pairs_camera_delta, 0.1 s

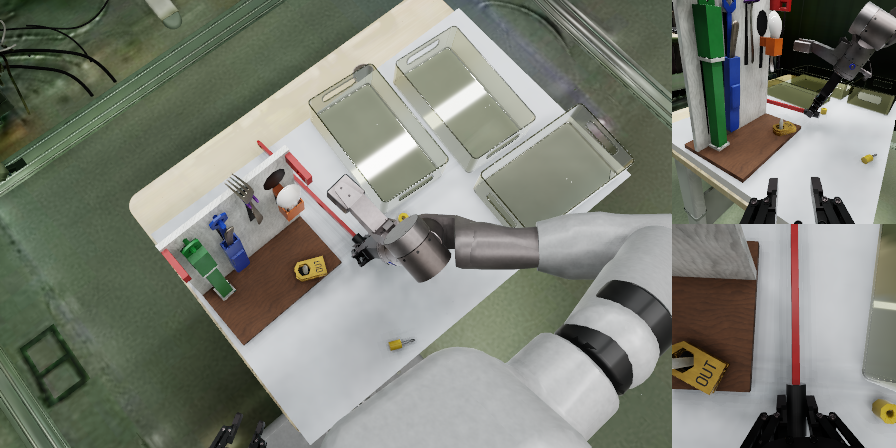R 51 37 1213, -28 1 96, 72 -65 22, 18. L -138 317 1027, 33 -87 36, 94 27 -22, 31. Camera 1206, 0 -31 -95

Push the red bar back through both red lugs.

R: position x=+2 y=-21 z=-32 rotation rx=+2.2 ry=+0.5 rz=-1.4 grip=-18 | L: position x=+0 y=+0 z=+0 rotation rx=+0.1 ry=+0.0 rz=+0.0 grip=-1
